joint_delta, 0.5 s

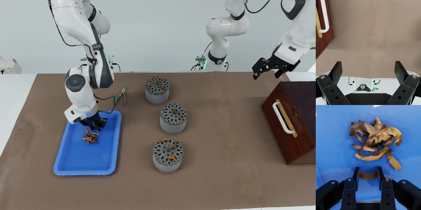R joints 7 14 0 -125 -1 138 18, 546 -338 19, -2 -2 -100, -16 -99 2, 34. L joints -2 -1 -3 -94 -1 86 -4, 518 393 330, -14 0 -99, 4 -100 0, 88. Camera 1037 -77 865, -59 5 -80, 5 100 3

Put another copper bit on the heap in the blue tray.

R501500493500517511485466
